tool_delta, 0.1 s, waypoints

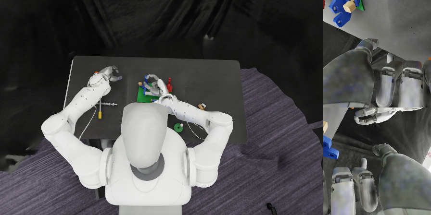R -81 1095 511, -93 10 35, -37 -23 -90, 28, tips -39 -80 197, -36 -115 195, -17 -77 100, 3 -78 93, 23 -84 83. L -260 1148 578, 47 86 21, -56 11 82, 34, tips -46 73 199, -44 116 199, -20 75 101, 1 77 96, 18 80 85. Camera 1240, 1 95 30, 100 -1 0

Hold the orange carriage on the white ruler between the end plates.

R500500500500500500501t500499500i500501500 L506516489495505490503t500500500i500500500r500500500l500500500
